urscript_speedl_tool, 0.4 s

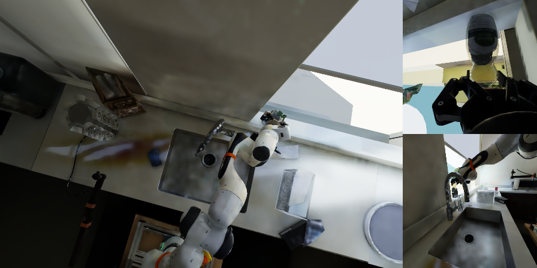R 397 1080 309, 44 62 65, -82 -1 57, 68. Camera 1356, 0 98 19, 100 0 0

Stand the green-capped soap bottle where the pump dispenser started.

speedl(in_tool([-0.004, -0.001, -0.003, -0.01, 0.00, -0.01]), a=5)
rq_move(182)
